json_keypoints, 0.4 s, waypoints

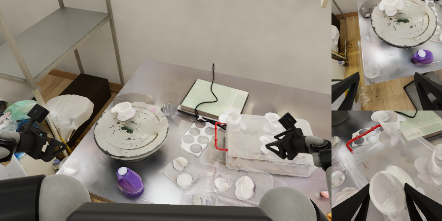R 519 -348 152, 55 56 -62, 71 -71 0, 53. L 413 385 270, 62 -35 -71, -50 -87 -1, 88. Camera -92 -7 906, 71 5 -70, 4 -100 -3
{"right": {"points": [452.7, -414.6, 226.4, 493.2, -321.9, 152.2, 545.0, -373.8, 152.0]}, "left": {"points": [339.2, 426.8, 355.1, 386.1, 337.9, 270.1, 440.1, 431.7, 270.7]}}

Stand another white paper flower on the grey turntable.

{"right": {"points": [453.6, -411.5, 266.0, 496.2, -321.4, 191.0, 544.5, -369.7, 191.5]}, "left": {"points": [339.0, 426.4, 354.8, 385.6, 337.0, 269.8, 440.3, 432.2, 270.4]}}
